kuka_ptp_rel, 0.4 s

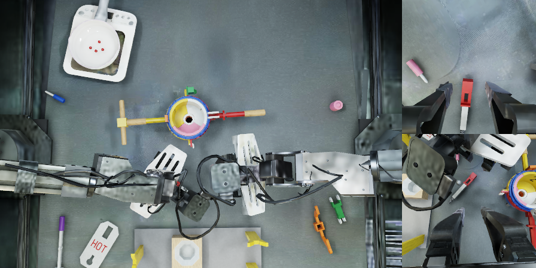R joints 3 -3 33 11 18 -11, -44 -29 123, -10 65 -76, 99 12 -3, 26. L joints -7 13 15 2 65 22, -38 102 64, 4 6 -100, 85 -53 0, 40. Camera 0 7 849, 7 0 -100, 0 -100 0

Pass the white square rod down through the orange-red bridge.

R: PTP_REL {A1 -0.07, A2 0.07, A3 -0.10, A4 0.13, A5 0.06, A6 -0.18}
R: GRIP(26.2)
L: PTP_REL {A1 -0.16, A2 0.60, A3 -0.57, A4 -0.31, A5 -0.10, A6 0.93}
L: GRIP(41.0)
